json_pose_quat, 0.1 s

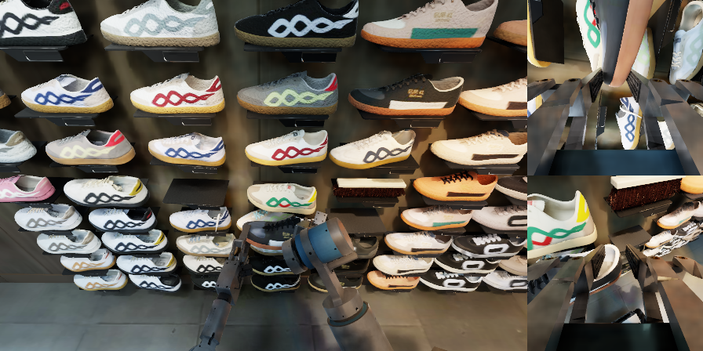R 524 -183 198, 68 -36 -64, -44 -90 4, 36. L 539 50 130, 97 -22 -8, -11 -12 -99, 37. Base. Camera 51 -1 810, 75 0 -66, 0 -100 0
{"right": {"position": [0.524, -0.183, 0.198], "rotation": [0.115, 0.884, -0.194, 0.409], "gripper": 0.036}, "left": {"position": [0.539, 0.050, 0.130], "rotation": [0.386, -0.497, 0.541, -0.558], "gripper": 0.037}, "base": [0.000, 0.000, 0.000]}

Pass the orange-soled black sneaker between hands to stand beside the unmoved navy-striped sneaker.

{"right": {"position": [0.508, -0.177, 0.219], "rotation": [0.115, 0.885, -0.194, 0.408], "gripper": 0.038}, "left": {"rotation": [0.387, -0.496, 0.542, -0.558], "gripper": 0.000}, "base": [0.000, 0.000, -0.001]}
